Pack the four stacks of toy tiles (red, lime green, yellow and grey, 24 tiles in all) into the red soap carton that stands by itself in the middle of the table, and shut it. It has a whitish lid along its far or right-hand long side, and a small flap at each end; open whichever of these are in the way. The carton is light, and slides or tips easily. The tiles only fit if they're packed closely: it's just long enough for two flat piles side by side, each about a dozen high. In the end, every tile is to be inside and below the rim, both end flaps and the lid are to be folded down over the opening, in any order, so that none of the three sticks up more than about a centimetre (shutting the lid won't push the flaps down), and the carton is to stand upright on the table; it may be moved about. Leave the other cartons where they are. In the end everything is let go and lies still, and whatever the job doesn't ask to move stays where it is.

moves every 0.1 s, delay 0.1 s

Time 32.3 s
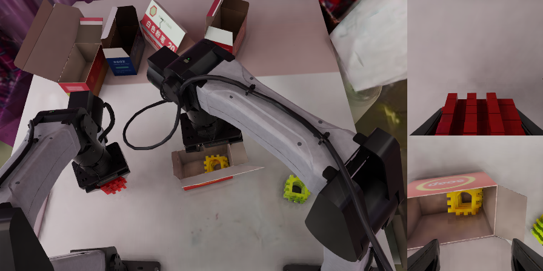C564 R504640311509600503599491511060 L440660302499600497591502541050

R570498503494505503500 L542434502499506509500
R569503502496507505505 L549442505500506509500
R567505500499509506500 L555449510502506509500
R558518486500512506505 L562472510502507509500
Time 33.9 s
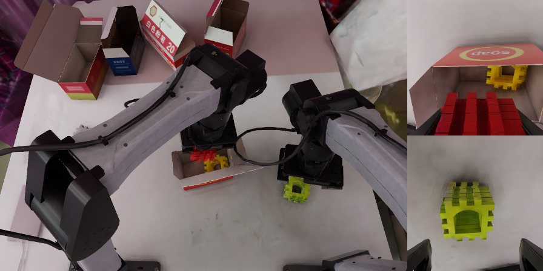C564 R545659293505599488598492479072 L489645311482598501597518514050

R495502497501500503500 L500499504502500502500
R495502497501500503500 L500499504502500503500
R495501497501500503500 L500499504502500503500
R496501496501500503500 L500499503502500503500
R496501496501500503500 L500499504502500503500
R496502496501500503500 L500499503502500503500
R496502496500500503500 L500499503502500503500
R496502496500500503500 L500499503502500503500
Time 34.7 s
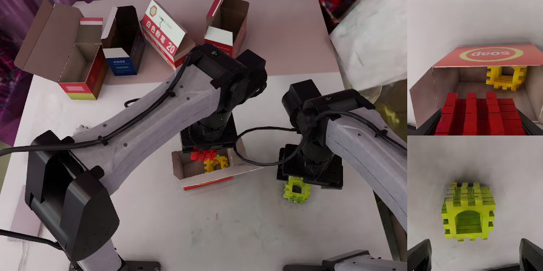C564 R545659293505599489598493479072 L489644311482598502597518515050

R496502497500500503500 L500500503502500503500
R496502497500500503500 L500500503502500503500
R496502497500500503500 L500500503
R496502497500500503500 L500500503
R496502497500500503500 L500500502
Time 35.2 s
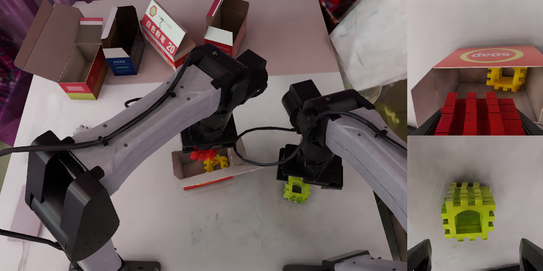C564 R545659293505599489598493479072 L489644311481598503597518515050

R496502497 L500500502
R497501498
R498500499
L500501502
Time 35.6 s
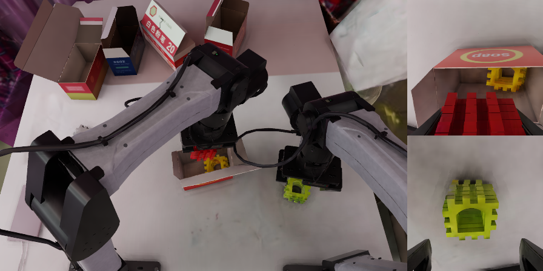C564 R544659292503599488598494479072 L489644311481598503597518515050

L500501502
hold
hold
hold
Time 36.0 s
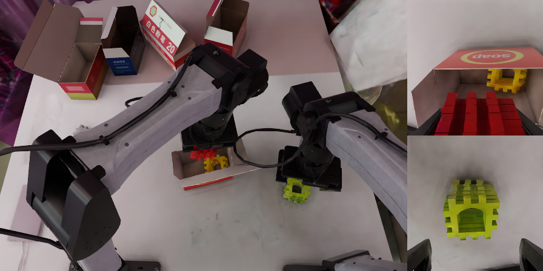C564 R544659292503599488598495479072 L489644312480598503597519515050

hold
hold
hold
hold
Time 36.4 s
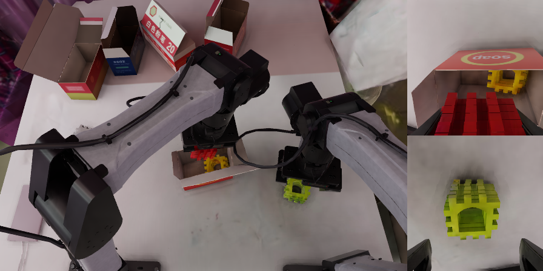C564 R544659292503599489598495479072 L489644312479598503597520515050

hold
L497512498498501501500
L494523497497503503500
R497516507505500501500 L490533495496503504500
R495532514510500503500 L488537495496503504500
R496542508509500503500 L490535499498502502500
